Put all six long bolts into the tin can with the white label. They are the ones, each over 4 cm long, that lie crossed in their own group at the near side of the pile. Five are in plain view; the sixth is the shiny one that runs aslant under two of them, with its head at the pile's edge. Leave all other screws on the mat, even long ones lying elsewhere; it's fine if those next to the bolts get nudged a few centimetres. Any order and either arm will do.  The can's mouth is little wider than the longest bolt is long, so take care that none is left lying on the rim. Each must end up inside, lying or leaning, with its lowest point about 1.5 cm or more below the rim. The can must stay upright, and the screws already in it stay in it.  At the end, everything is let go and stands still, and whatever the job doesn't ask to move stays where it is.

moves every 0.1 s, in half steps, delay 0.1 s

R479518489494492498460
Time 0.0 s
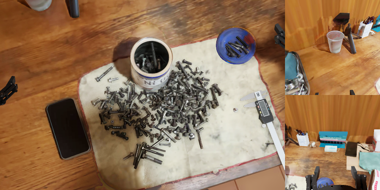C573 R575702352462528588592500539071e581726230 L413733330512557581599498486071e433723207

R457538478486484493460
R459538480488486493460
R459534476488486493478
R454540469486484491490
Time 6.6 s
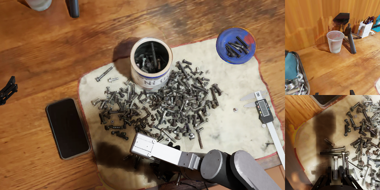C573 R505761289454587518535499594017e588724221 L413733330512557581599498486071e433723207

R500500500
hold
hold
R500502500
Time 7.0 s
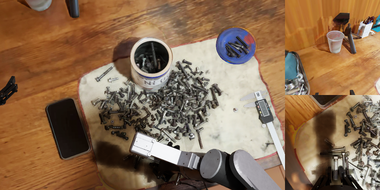C573 R505761289454587518535499594017e588724221 L413733330512557581599498486071e433723207

R500504500
R500504500502500500484
R502504500502500500484
R502502498500500500494
R500502498498500500494
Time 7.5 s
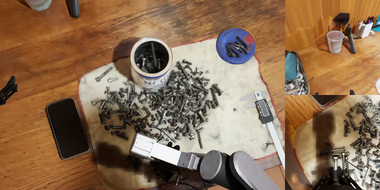C573 R505761289454587519535498594008e588724221 L413733330512557581599498486071e433723207

R500502498498500500494
hold
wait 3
R502468508500492500494
R501434518500484500494
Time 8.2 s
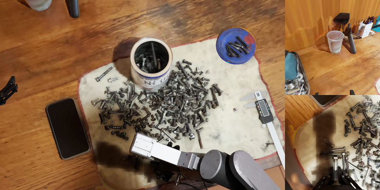C573 R505760288453587515533502594008e590723227 L413733330512557581599498486071e433723207

R499404552506474500494
R498396568506464500494
R503402584508466492494e553414695
R509416591509470482494
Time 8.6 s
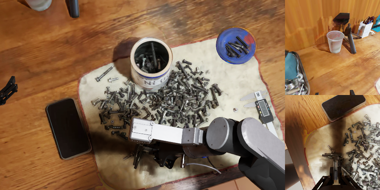C573 R504742296450587502509503599008e596713256 L413733330512557581599498486071e433723207

R507426591507472474494
R507430595510474470494
R505438592512476473494
R501448586513478477494
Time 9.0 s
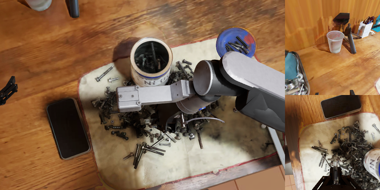C573 R504730311467594494489503599008e598687286 L413733330512557581599498486071e433723207

R498462564509482482494
R499470562509482484494
R500474570509478480494
R499476560507482484494e456406530
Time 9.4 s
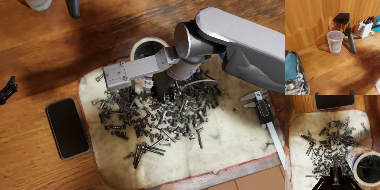C573 R504725324480598493474502597008e591667297 L413733330512557581599498486071e433723207

R499480562509484484494
R499490562509482482494
R495492552507484486494
R498492538507488490494
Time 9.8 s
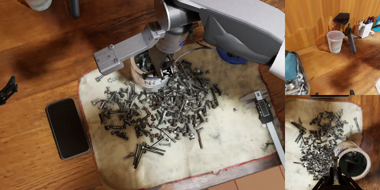C573 R504723335491599496463501593008e581653301 L413733330512557581599498486071e433723207

R498498530504490492494
R497502524504490492494
R499502522504492494494e472468500
R497500516502494496494e474466499
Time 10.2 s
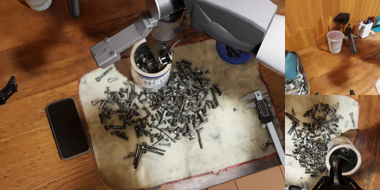C573 R504723340495600497458501591008e575648302 L413733330512557581599498486071e433723207

R501498520504494494494
R497498516504494494494
R497500514502494496494
R497500512502494496494e478472497
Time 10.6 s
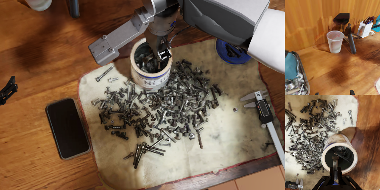C573 R504723344499600499455501589008e571643302 L413733330512557581599498486071e433723207

R499502510502496496494e478466495
R501498510504496496494
R500498504
hold
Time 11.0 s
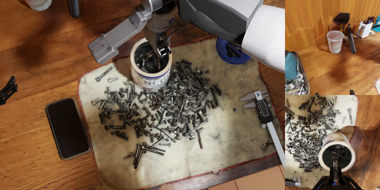C573 R504723345501600500454501589008e568641301 L413733330512557581599498486071e433723207

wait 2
R494512504
R491526510
R496544506
R500554500e484510503
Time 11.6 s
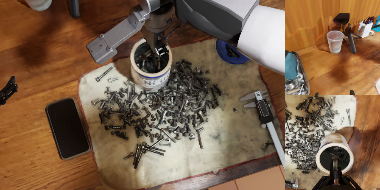C573 R503727347500600500453500588008e567642302 L413733330512557581599498486071e433723207

R500556496e484508501
R504544502
R500536500
R500530498
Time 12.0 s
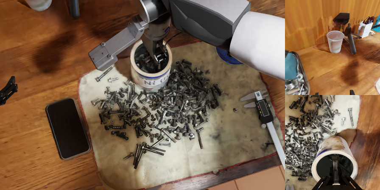C573 R503736347500600500453500588008e564645302 L413733330512557581599498486071e433723207

R498524498
R498520498
R498518498e490496499
R498516498e488494499
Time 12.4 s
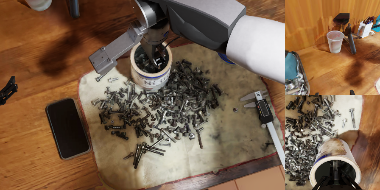C573 R502741346500600499453501588008e563647303 L413733330512557581599498486071e433723207

R500512502
R498512500
R498514498
R500508498
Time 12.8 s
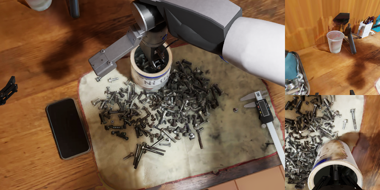C573 R502743346500600500453500588008e562647303 L413733330512557581599498486071e433723207

hold
hold
hold
R500502500500500500514
R500502500500500500512
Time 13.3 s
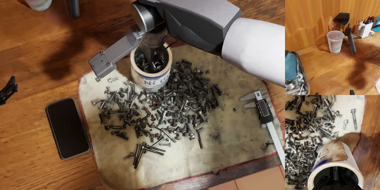C573 R502743346500600500453500588010e562647303 L413733330512557581599498486071e433723207

R500502500500500500509
hold
hold
hold
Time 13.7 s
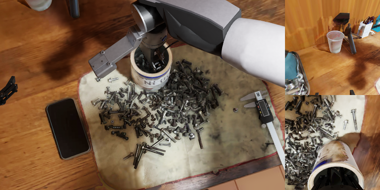C573 R502744346500600500453500588018e562646302 L413733330512557581599498486071e433723207

R500462500
R500426500
R500408492500510508500
R503410478495518514500
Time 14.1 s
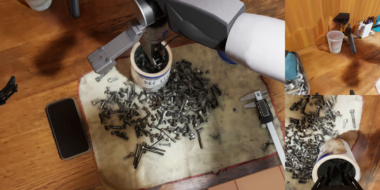C573 R502733344499600499455501589018e566642302 L413733330512557581599498486071e433723207

R510442457493522516493
R513474441495524518493
R513492445495516514495
R513500445495516514500
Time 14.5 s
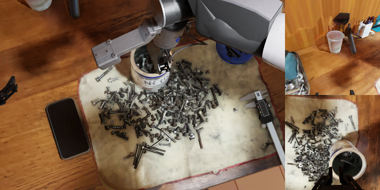C573 R504726335488599496469500595012e580639299 L413733330512557581599498486071e433723207

R512506437495520518500
R513510443493516514500
R513514443493518514500
R512520437495522518500
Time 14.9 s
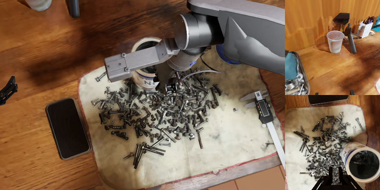C573 R506727324476597497483499599012e593644296 L413733330512557581599498486071e433723207

R513520443495516514500
R513524443497516514500
R511530439499522518500
R513528443495516514500
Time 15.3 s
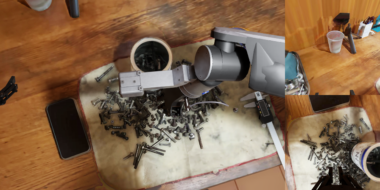C573 R508732313464593501498498600012e606653290 L413733330512557581599498486071e433723207

R513532445495516514500
R511538447499522518500
R513538447497516514500e540528460
R511540453497516512500e534524464
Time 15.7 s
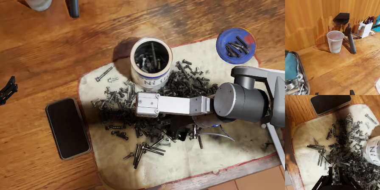C573 R510739303455589506511499599012e615662282 L413733330512557581599498486071e433723207

R510542463499518512500
R510544457497516512500
R508528468498510508500
R507524476498506504500
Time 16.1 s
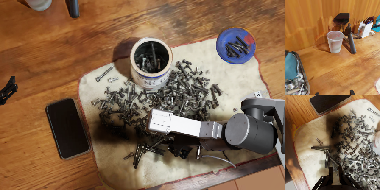C573 R512746297449585512522500598012e620667276 L413733330512557581599498486071e433723207

R503524486500506504500
R503524484500504504500
R503520488500504504500
R503516490
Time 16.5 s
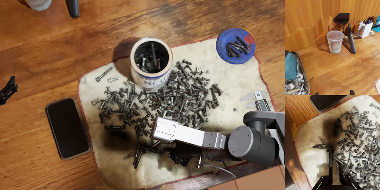C573 R512750295446583514526500597012e622669273 L413733330512557581599498486071e433723207

R503514490500502502500
R502512494500504502500
R504514492
R502512492500502502500
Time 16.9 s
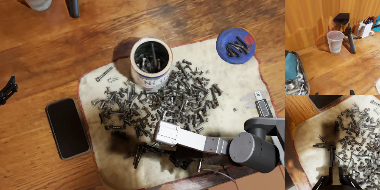C573 R512753294445582515527500596012e622670272 L413733330512557581599498486071e433723207

R502508496
R502504496
hold
hold
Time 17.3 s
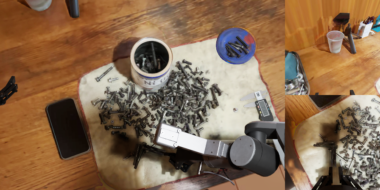C573 R513754294445582516528500596012e622671272 L413733330512557581599498486071e433723207

R496514504
R492530506498498500500
R494530502
R498524500
R500518498
